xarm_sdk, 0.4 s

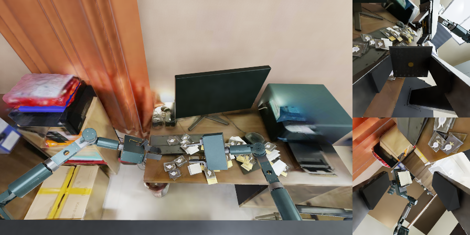R 469 -72 180, 13 91 -39, -71 -19 -68, 67. L 463 81 185, 0 -91 -41, -82 -23 52, 56. Base. Camera 108 -2 876, 63 0 -77, 0 -100 1
right.set_servo_cartesian([468.6, -72.5, 179.9, -119.5, 38.4, -27.2])
right.set_gripper_position(708)
left.set_servo_cartesian([463.5, 80.5, 184.7, 127.9, -48.7, -30.1])
left.set_gripper_position(594)
base.move(0.0, 0.0, 0.0)

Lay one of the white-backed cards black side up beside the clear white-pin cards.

right.set_servo_cartesian([459.9, -103.4, 138.6, -149.8, 30.3, -54.4])
right.set_gripper_position(697)
left.set_servo_cartesian([458.9, 110.7, 149.2, 153.8, -32.3, -47.6])
left.set_gripper_position(539)
